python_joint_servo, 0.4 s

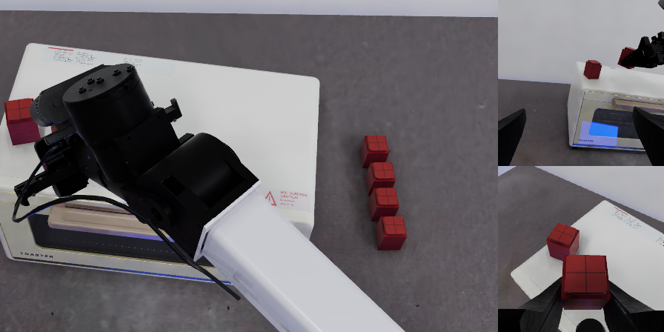R joints 43 125 134 -44 8 4, 464 90 273, 66 45 -60, 56 -83 0, 31. L joints 2 16 23 -7 14 -11, 244 265 273, 97 -23 -4, -22 -95 20, 93. Camera -2 -6 921, 55 -10 -83, -5 -99 9
right.servo_j([0.747, 2.176, 2.338, -0.761, 0.148, 0.078])
right.gripper.move(0.031)
left.servo_j([0.029, 0.285, 0.394, -0.126, 0.245, -0.194])
left.gripper.move(0.093)

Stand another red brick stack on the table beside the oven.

right.servo_j([0.749, 2.197, 2.396, -0.823, 0.148, 0.078])
right.gripper.move(0.000)
